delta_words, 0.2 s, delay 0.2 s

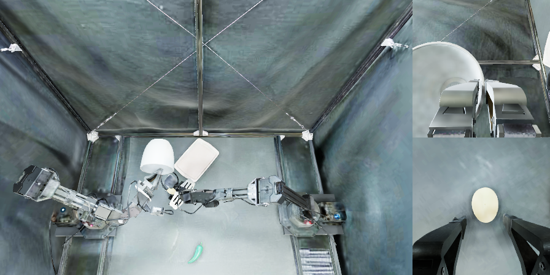R -135 1229 332, -50 81 31, 58 4 82, 46. L -165 953 343, 61 -1 79, 0 100 1, 5. Camera 1251, 1 89 46, 100 -2 0

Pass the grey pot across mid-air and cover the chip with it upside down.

R right 13 up 75 near 14 tipnear 13 cw 2 tipleft 14 close 1 L right 0 tipaway 0 close 5
